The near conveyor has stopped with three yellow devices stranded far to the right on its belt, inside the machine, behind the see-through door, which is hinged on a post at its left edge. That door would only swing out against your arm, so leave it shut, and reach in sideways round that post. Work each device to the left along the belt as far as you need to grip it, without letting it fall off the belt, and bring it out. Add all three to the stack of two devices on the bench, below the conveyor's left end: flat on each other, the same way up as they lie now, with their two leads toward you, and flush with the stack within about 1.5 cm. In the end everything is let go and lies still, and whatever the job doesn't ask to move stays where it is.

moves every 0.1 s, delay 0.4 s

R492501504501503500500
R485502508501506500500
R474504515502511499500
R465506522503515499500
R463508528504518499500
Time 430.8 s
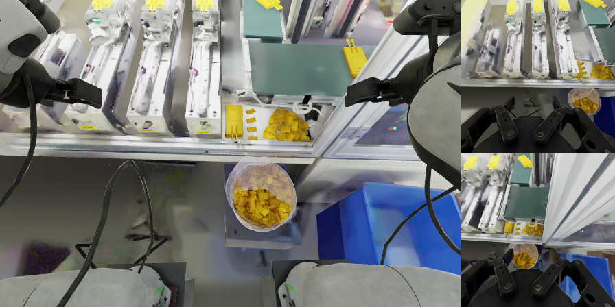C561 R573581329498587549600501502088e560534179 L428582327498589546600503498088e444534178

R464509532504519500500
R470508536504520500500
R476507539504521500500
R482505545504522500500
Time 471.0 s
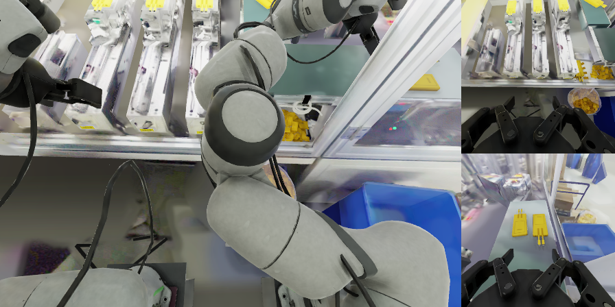C561 R615601397573568494492500400089e505570297 L428582327498589546600503498088e444534178

R531514494501500511500
R526512498501499512500
R519511500502498511500
R513510502502498510500
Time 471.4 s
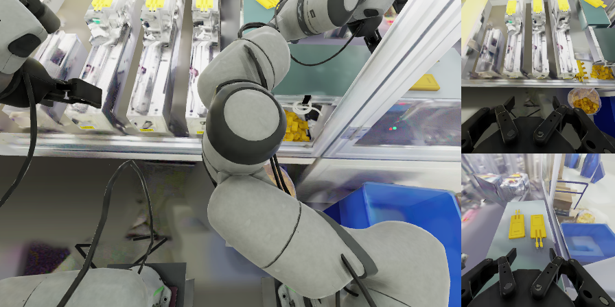C561 R621603393572569492489499401079e507569298 L428582327498589546600503498088e444534178

R509509503502497509500
R507508503501497508500
R507508504501497507500
R507507504501498507500
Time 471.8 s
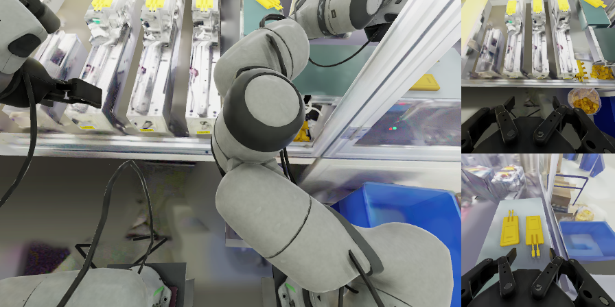C561 R629606391567573491487499401079e511566301 L428582327498589546600503498088e444534178

R508507504502498507500
R508506504502498507500
R505505505502497506500
R503504506502497506500
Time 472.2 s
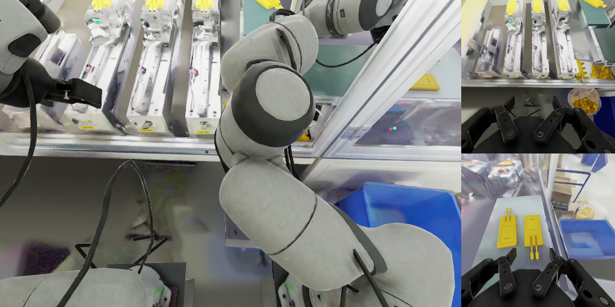C561 R632607390564576490487498401079e513564302 L428582327498589546600503498088e444534178

R500503506501497505500
R499503506501497505500
R499502506501497504500
R500502506501497504500
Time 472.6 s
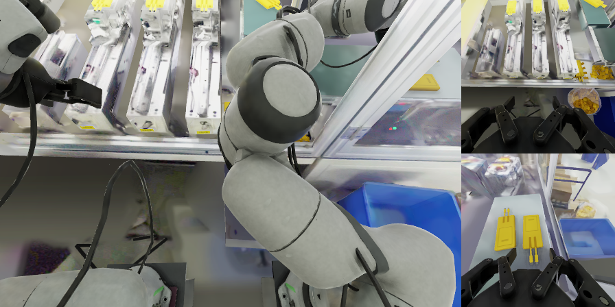C561 R634608389563577491487499401079e514563302 L428582327498589546600503498088e444534178

R500501505501498503500
R501501504
R501500503
R500500503
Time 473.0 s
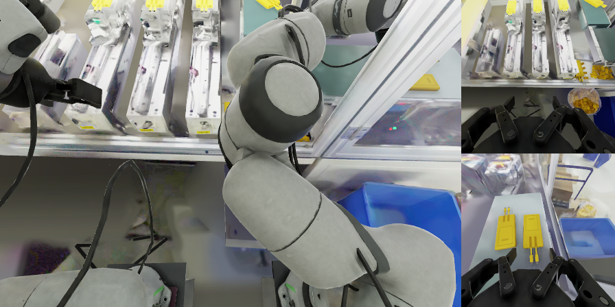C561 R633609390562578492488499401079e515563302 L428582327498589546600503498088e444534178

R499500503
R499500502
hold
hold
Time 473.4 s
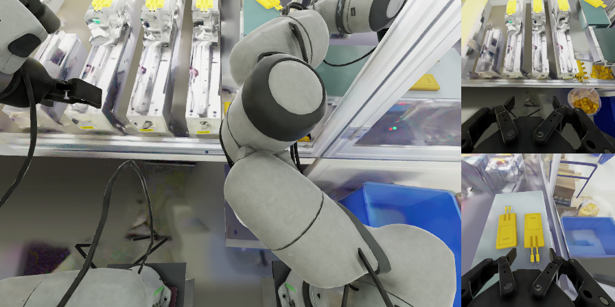C561 R634609390560580493489499401079e515562303 L428582327498589546600503498088e444534178

hold
hold
hold
hold
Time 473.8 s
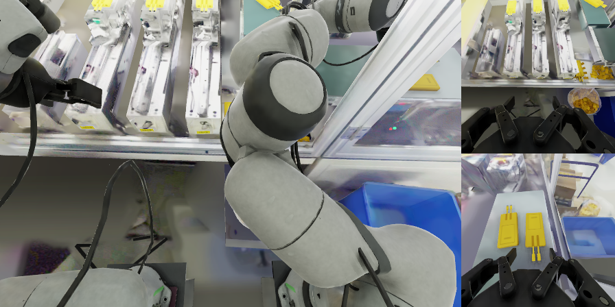C561 R634609391560580493490499401079e516563303 L428582327498589546600503498088e444534178

hold
R508511498
R517522497
R523530497
R528533497
R525528496
R521522496
R515515497
R511510497
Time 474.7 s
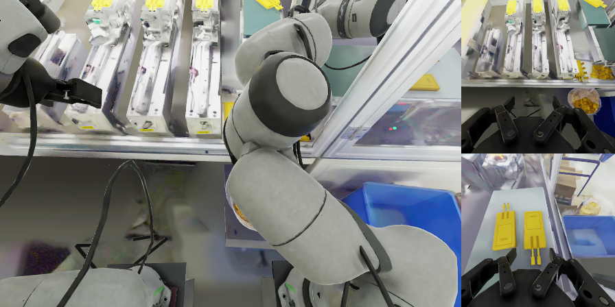C561 R639617391559581492488499401079e518564305 L428582327498589546600503498088e444534178

R507505498
R506503498
R505501498500498498493
R505501498500498498493
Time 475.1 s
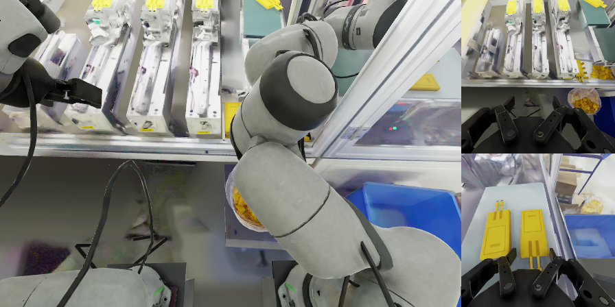C561 R643622390558581492488499401079e521565307 L428582327498589546600503498088e444534178

R505500497500499498478
R504500497500499498484
R504500497500499498486
R503500497499499498486
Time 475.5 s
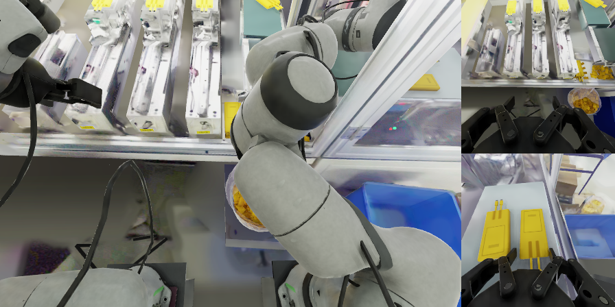C561 R643623390558581493488499401070e521566308 L428582327498589546600503498088e444534178

R501500497499500498486
R500500498
R499500498
R499500498
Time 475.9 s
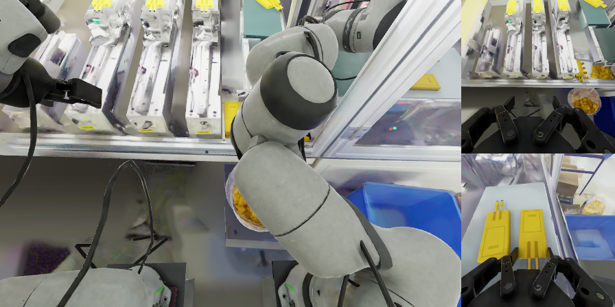C561 R644623390559580493490500401069e521566308 L428582327498589546600503498088e444534178

R499500498
R496490498
R493480498
R490468499
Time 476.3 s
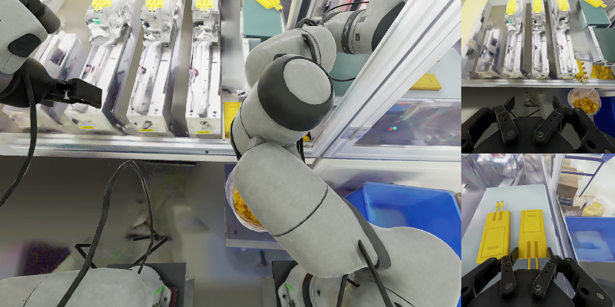C561 R644623390560579493490499401069e520567308 L428582327498589546600503498088e444534178

R487457499
R489464499
R492475499
R495486498
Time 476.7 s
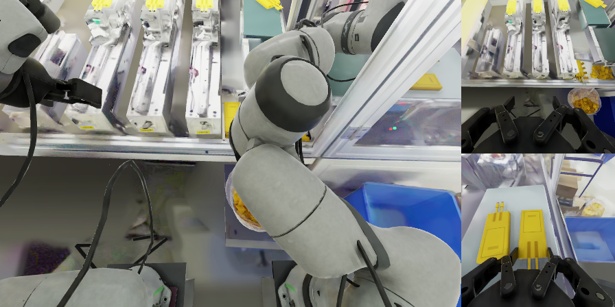C561 R644621390561579493490500401069e519567307 L428582327498589546600503498088e444534178

R498491498498500502490
R499491498498500502490
R498491499
R498493500
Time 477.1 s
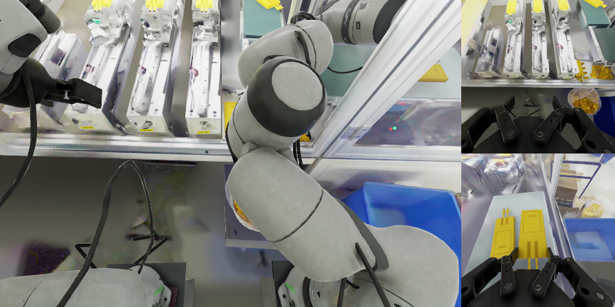C561 R641614390562579495489501401069e518566306 L428582327498589546600503498088e444534178

R498495502
R499498502
hold
R501502501
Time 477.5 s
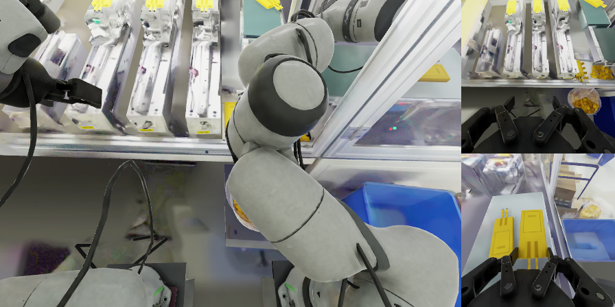C561 R641612389561579493489499401069e518565305 L428582327498589546600503498088e444534178

R502503501
R502503501
R501503501
R501502501
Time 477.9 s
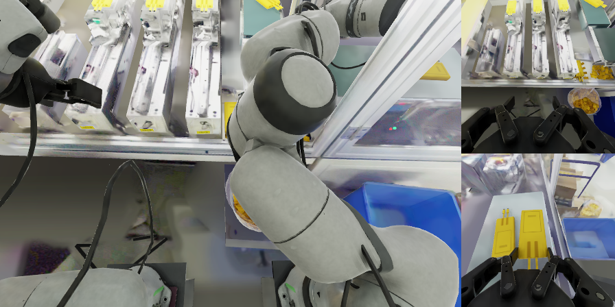C561 R641611389560580494489500401069e519562305 L428582327498589546600503498088e444534178

hold
hold
hold
hold
R488498505500497499490
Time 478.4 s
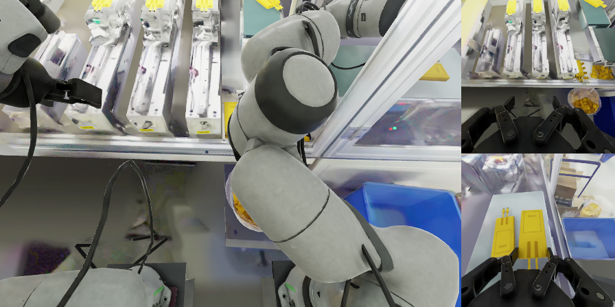C561 R641612390559580493490499401069e519562305 L428582327498589546600503498088e444534178

R474497510500493499490
R471497511500492499490
R462496512500490499490
R458495511500488499490
R455493510501486499490
R465493505501489499490
R463493503502488500490
